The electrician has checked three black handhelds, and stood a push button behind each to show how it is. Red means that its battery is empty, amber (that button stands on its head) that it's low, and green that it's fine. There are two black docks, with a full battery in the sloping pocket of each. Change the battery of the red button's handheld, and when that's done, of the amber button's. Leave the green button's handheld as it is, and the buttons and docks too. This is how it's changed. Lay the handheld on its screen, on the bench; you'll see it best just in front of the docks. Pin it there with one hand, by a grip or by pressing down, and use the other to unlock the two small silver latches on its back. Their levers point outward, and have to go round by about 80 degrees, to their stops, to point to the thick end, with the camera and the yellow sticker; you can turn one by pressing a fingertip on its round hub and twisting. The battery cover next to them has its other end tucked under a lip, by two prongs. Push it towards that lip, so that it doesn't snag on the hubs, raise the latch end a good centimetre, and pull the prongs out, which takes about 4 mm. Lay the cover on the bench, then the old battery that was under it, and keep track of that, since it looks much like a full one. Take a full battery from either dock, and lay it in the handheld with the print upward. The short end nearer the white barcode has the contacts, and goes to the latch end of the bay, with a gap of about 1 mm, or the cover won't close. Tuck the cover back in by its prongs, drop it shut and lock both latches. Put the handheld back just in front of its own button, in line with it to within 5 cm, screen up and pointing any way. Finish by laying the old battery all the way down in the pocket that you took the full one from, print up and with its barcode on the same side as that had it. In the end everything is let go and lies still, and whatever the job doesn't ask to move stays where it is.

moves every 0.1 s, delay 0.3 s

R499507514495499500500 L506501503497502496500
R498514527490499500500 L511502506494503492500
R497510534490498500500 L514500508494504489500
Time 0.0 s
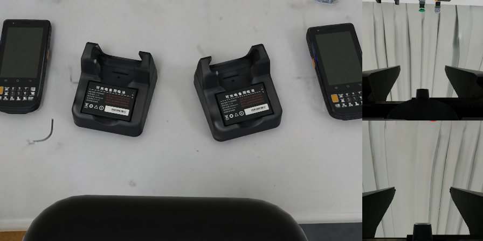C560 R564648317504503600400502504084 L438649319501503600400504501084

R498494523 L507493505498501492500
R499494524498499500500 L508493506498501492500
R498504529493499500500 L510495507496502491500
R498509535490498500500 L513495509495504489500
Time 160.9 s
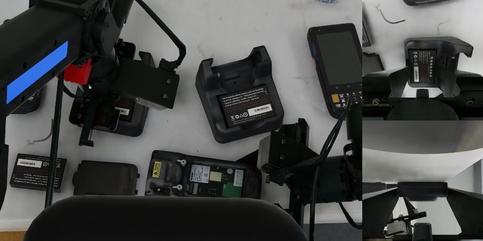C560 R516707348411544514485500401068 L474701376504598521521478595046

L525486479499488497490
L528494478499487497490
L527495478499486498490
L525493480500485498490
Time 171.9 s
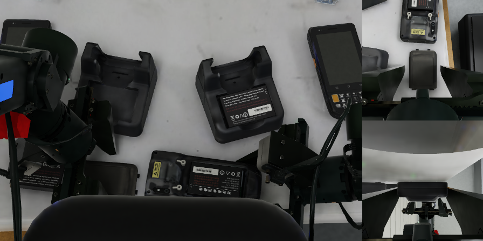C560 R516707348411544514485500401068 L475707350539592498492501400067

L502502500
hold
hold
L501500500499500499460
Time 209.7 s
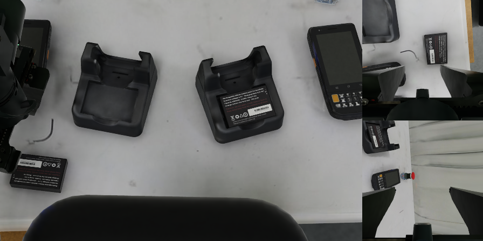C560 R556656343470522593506403525083 L448697359501599511478511403063

L502502488495496501500
L499504493497497502500
L497507494498499502500
L497509495498500502500
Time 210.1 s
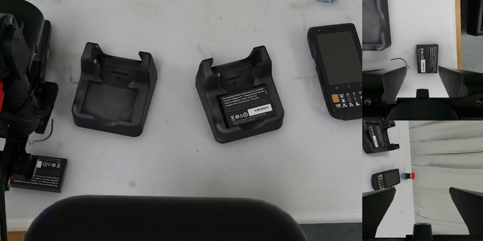C560 R556656343470522593506403525083 L451699355502600503485504401059

L496508497
L496508497
L496508497
L496505497
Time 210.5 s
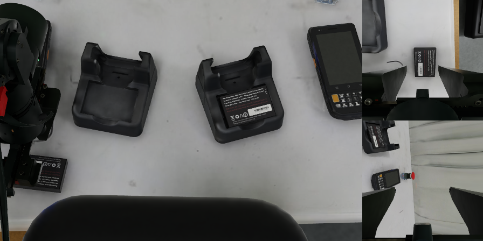C560 R556656343470522593506403525083 L452702354502600502486502401059

L496502497
L496500497
L496500497
L496500497
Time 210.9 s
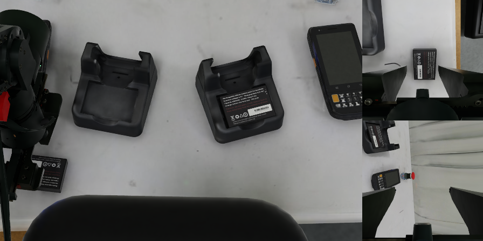C560 R556656343470522593506403525083 L452703354502600502486502401059

L496500497
L496500498
L497499499
L498499499
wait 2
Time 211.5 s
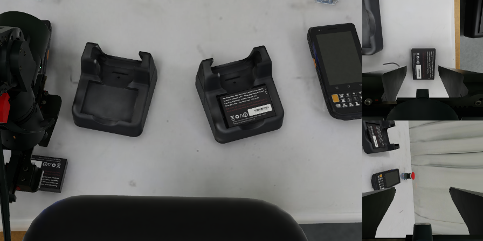C560 R556656343470522593506403525083 L451704353501600501486501401059

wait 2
L499506500
L499512500500499500500
L499514501
L499512501
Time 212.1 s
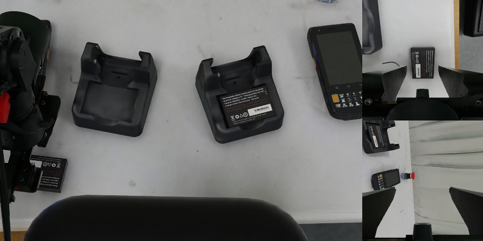C560 R556656343470522593506403525083 L451704353500600501486501401059

L499507502
L499504502
L499502501
L499502501
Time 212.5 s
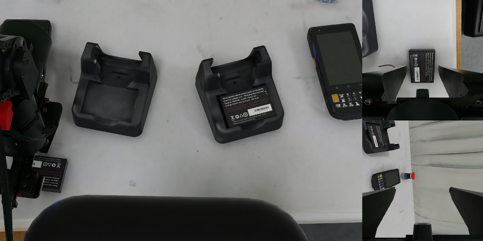C560 R556656343470522593506403525083 L451708353500600501486501401059

L499502501500499500460
L499502501500499500460
L499501501500500500460
L499501501500500500460
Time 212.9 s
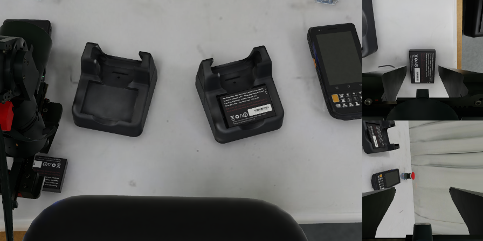C560 R556656343470522593506403525083 L451708353500600501486501401046

L500501501500500500460
L501484501
L502468502
L512457510500507500490
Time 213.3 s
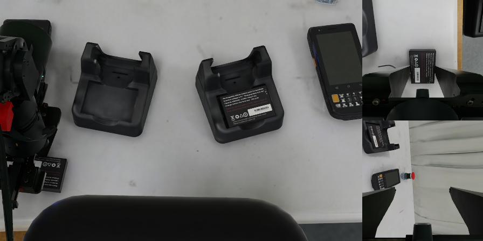C560 R556656343470522593506403525083 L451708353500600501487501401046

L522456519500515500490
L531460521499521501490
L532463520498522501490
L519478509498538501490
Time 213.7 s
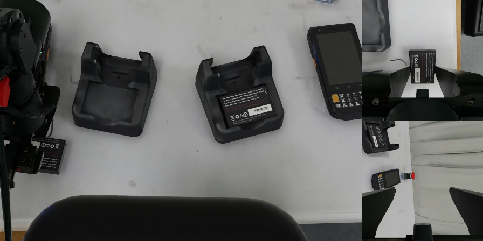C560 R556656343470522593506403525083 L454695359500600502480503402046

L506491499498554502490
L500499495498563502490
L500498499500566501490
L501497501501567500490
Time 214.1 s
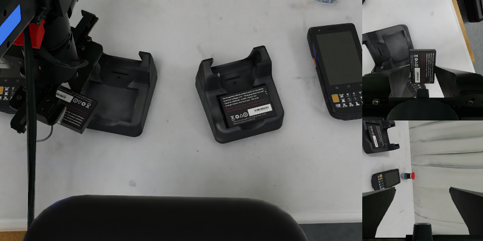C560 R556656343470522593506403525083 L462687364500600501440501420046

L502497501501568500490
L502497501501568500490
L502497501501568500490
L503497501500568500490
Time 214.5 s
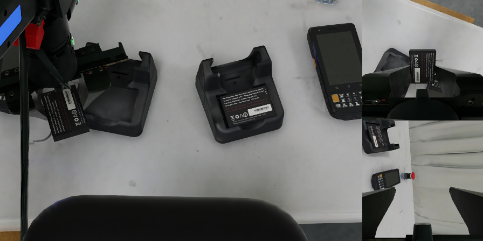C560 R556656343470522593506403525083 L461687364500600499401500487046

L504497501500568500490
L508498503503552501490
L511500505506536502490
L514500508508526502490
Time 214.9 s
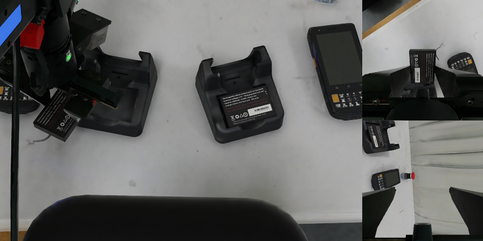C560 R556656343470522593506403525083 L461687364499600499423499564046

L515499510509523502490
L514499510510522502490
L514500510509522502490
L515499511509522502490
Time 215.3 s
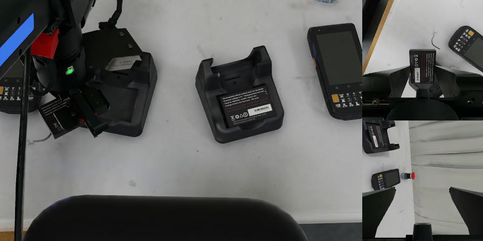C560 R556656343470522593506403525083 L463688366494600507453491588046

L515499510509523502490
L515499510509523502490
L515499510510523502490
L515499511510522502490
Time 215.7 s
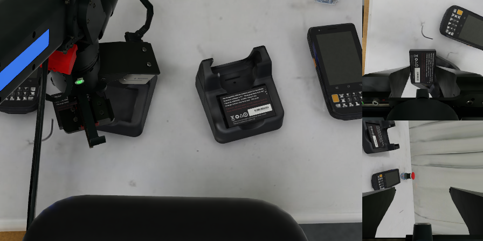C560 R556656343470522593506403525083 L466690368492598518477481595046

L516498511510522502490
L515499511509521502490
L514499510508520501490
L512498508506514500490
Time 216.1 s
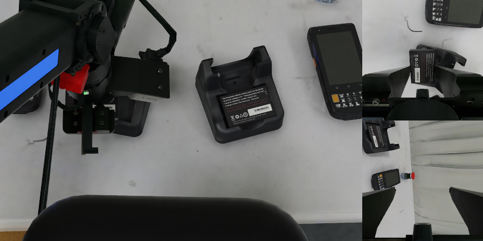C560 R556656343470522593506403525083 L470692371493595529504471596046

L509499506503508499490
L508500505502504498490
L507503504501502497490
L507504505501502497490
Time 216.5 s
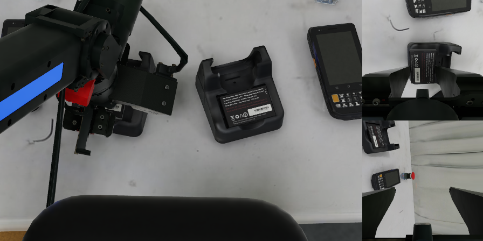C560 R556656343470522593506403525083 L471693374495593536520466592046

L506504505501502497490
L506502504501502497490
L507499503501501497490
L507497502501501497490
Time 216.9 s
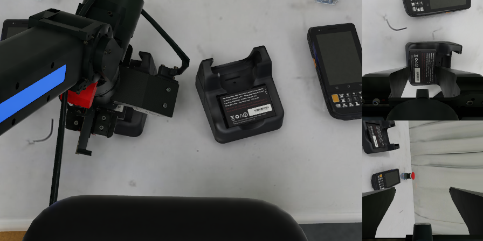C560 R556656343470522593506403525083 L472696374495593536521466591046

L507497502501502497490
L507497502501502497490
L507497501501501497490
L506497501
L504498500
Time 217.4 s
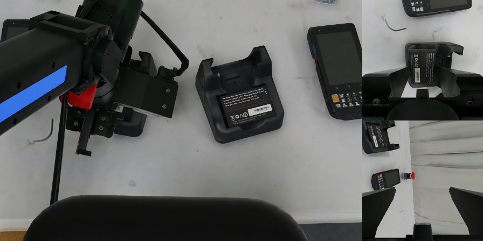C560 R556656343470522593506403525083 L472696375496593537521465591046

L503498501
L501498501
hold
hold
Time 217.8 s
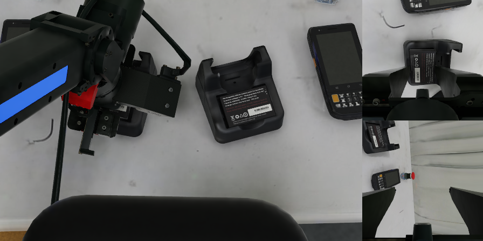C560 R556656343470522593506403525083 L473696375498593537521464591046

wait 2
L500501501
L500503501
L500505501
L500507502499501500490
L500507500
L500505498
L500503497
L501504496
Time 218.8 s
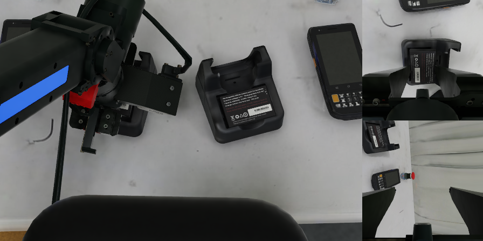C560 R556656343470522593506403525083 L474697376499593537521464591046

L502504494
L503503494
L502504496
L501505497
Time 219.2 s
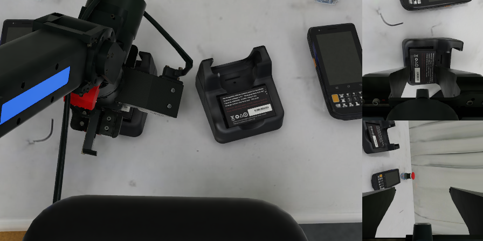C560 R556656343470522593506403525083 L474697375499593537522464591046

L500507498
L500508498
L500507499496500499490
L500507498494500499490
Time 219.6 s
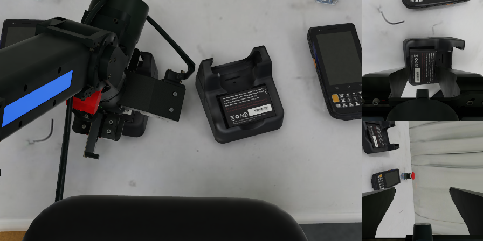C560 R556656343470522593506403525083 L474698375498593538522464591046

L500507498492501498490
L499506498492501498490
L499506497494501498490
L499505496497501499490
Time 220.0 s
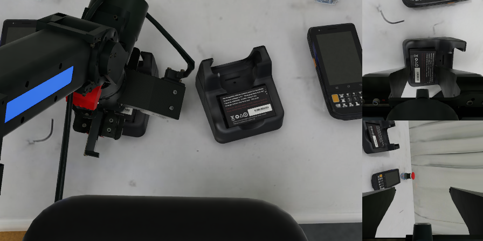C560 R556656343470522593506403525083 L475699375500594534521467592046

L499504497
L499504497
L499504497
L499503498
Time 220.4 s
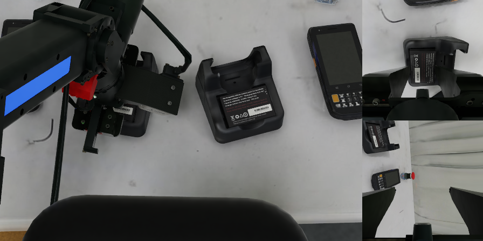C560 R556656343470522593506403525083 L475699375502595530521470593046

L499503498
L500503498
L500502498
L499502498
L500501498
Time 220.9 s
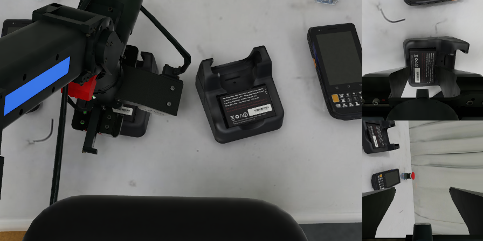C560 R556656343470522593506403525083 L475699375502595530521470593046

hold
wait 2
L500500499500500501514
L500499499500500501507
L499488496500499501505
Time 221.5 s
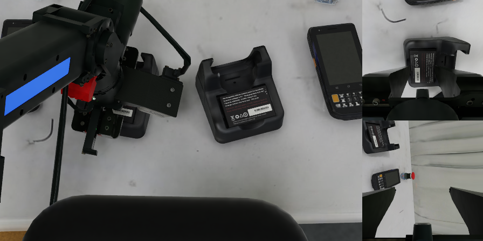C560 R556656343470522593506403525083 L474700375502595530521470593046

L497476495
L488465487501499500514
L479460481501499500515
L473458476500500500526
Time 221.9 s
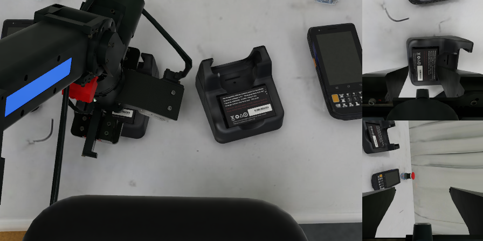C560 R556656343470522593506403525083 L474697373502596528522472594052

L470458474501500500518
L482474484500500500510
L494489495
hold
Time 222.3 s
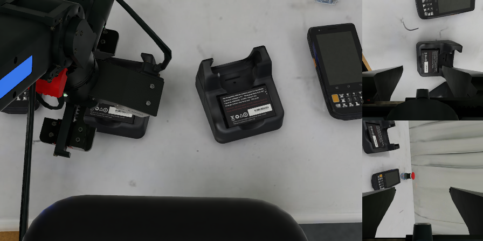C560 R556656343470522593506403525083 L465681364501596529521472594082

L501498501
L501497502
L501497503
L501498502
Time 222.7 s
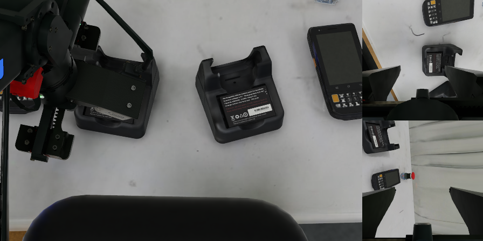C560 R556656343470522593506403525083 L464679362501596528521473594083

L500498502
L500498502
hold
hold
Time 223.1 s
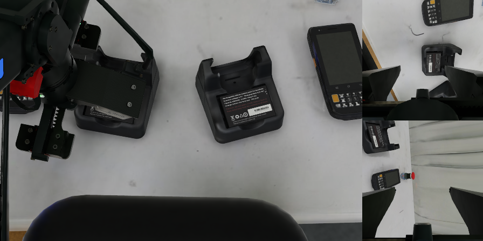C560 R556656343470522593506403525083 L464679362501596528521472594083

hold
hold
hold
hold
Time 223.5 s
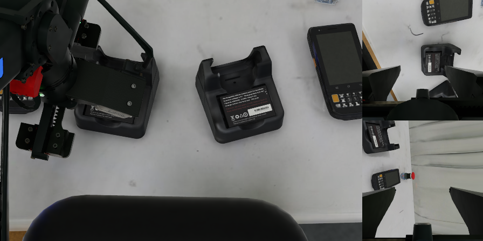C560 R556656343470522593506403525083 L464679362501596528521472594083

hold
hold
hold
hold
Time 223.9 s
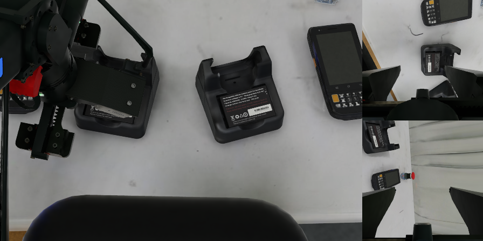C560 R556656343470522593506403525083 L464679362501596528521472594083

done
